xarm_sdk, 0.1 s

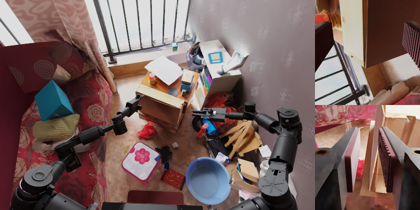R 625 -268 77, 29 86 -42, 95 -31 2, 18. L 709 124 102, 74 -28 -61, -55 25 -80, 65. Camera -23 -14 1194, 54 1 -84, 3 -100 0
right.set_servo_cartesian([624.6, -267.7, 77.0, 177.1, -65.2, 74.5])
right.set_gripper_position(174)
left.set_servo_cartesian([708.5, 123.9, 101.8, -127.3, 1.6, -112.0])
left.set_gripper_position(649)

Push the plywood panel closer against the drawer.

finish()
